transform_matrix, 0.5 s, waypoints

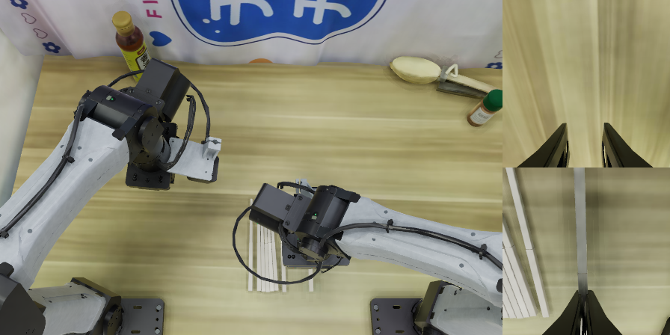R 105 -74 47, -3 -3 -100, 0 -100 3, 5. L 240 176 119, 11 0 -99, -99 9 -11, 27. Camera -17 27 854, 33 0 -94, 0 -100 0
right matrix: 1.000 -0.003 -0.027 0.105 -0.003 -1.000 -0.029 -0.074 -0.027 0.029 -0.999 0.047; gripper: 0.005
left matrix: -0.090 -0.990 0.106 0.240 -0.996 0.090 -0.003 0.176 -0.006 -0.106 -0.994 0.119; gripper: 0.027

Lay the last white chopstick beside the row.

right matrix: 1.000 -0.008 -0.016 0.104 -0.008 -1.000 -0.006 -0.068 -0.016 0.006 -1.000 0.051; gripper: 0.000
left matrix: -0.075 -0.989 0.125 0.246 -0.997 0.076 0.007 0.180 -0.016 -0.124 -0.992 0.126; gripper: 0.028
